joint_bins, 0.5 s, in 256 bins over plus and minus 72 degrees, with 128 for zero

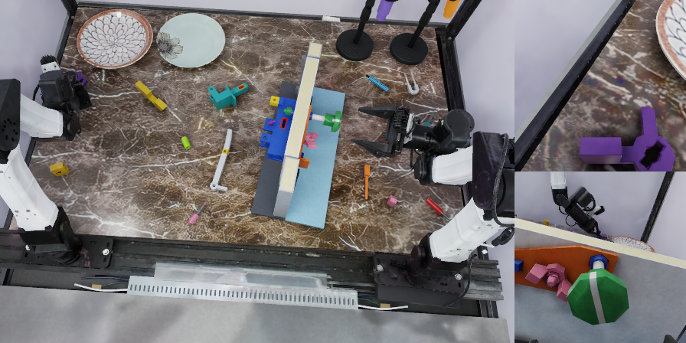R joints 2 100 25 79 -83 -12, 286 -243 171, 16 99 1, 95 -16 27, 68. L joints 7 111 38 41 -17 -11, 430 505 23, 76 38 -53, 45 -89 0, 38. Camera -156 -26 926, 39 1 -92, 6 -100 2

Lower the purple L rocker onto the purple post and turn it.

128 128 128 128 128 128 187 128 129 129 127 128 128 103
